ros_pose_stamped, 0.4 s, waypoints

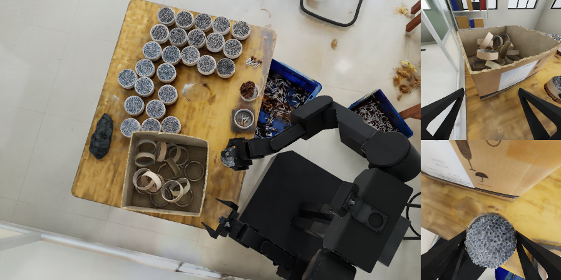R 414 5 75, 39 35 -85, 66 -75 0, 81. L 366 231 137, 93 1 -37, 0 -100 -1, 99. Camera 405 178 1413, 9 -14 -99, -85 -53 0
right_pose: {position: {x: 0.4137, y: 0.0049, z: 0.0749}, orientation: {x: -0.900, y: -0.339, z: -0.256, w: 0.098}}
right_gripper: {position: 0.0808}
left_pose: {position: {x: 0.3664, y: 0.2309, z: 0.1371}, orientation: {x: -0.826, y: 0.000, z: -0.563, w: 0.004}}
left_gripper: {position: 0.0992}

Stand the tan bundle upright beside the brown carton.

right_pose: {position: {x: 0.3882, y: 0.0266, z: 0.0605}, orientation: {x: -0.882, y: -0.385, z: -0.248, w: 0.113}}
right_gripper: {position: 0.0662}
left_pose: {position: {x: 0.3672, y: 0.2294, z: 0.1391}, orientation: {x: -0.826, y: 0.000, z: -0.563, w: 0.004}}
